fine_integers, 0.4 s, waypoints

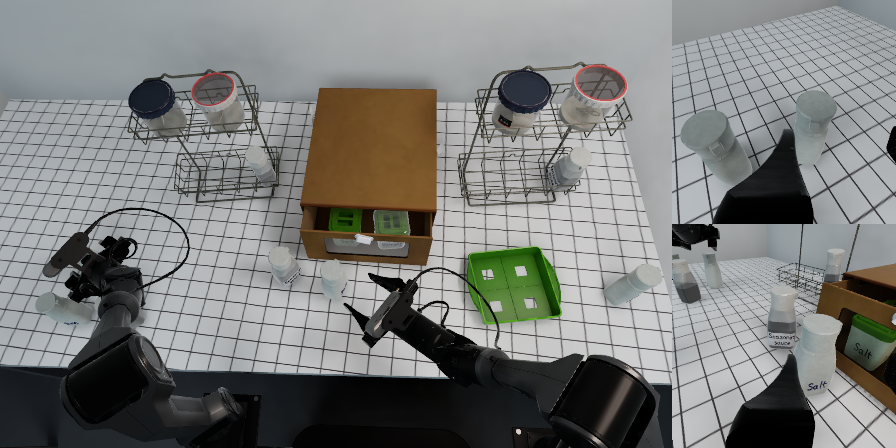R 245 50 129, 55 79 -27, 82 -57 0, 69. L 267 618 152, 39 78 -50, 89 -45 0, 69. Camera 1 7 915, 44 12 -89, 10 -99 -9
24524,5020,12877,-18860,-9950,-14399,6869,26740,61758,15239,-19895,-12305,-11517,6916

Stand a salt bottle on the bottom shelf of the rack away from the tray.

29473,11884,10329,-18720,-9746,-14590,6950,29399,68243,10114,-19870,-12357,-11504,7032
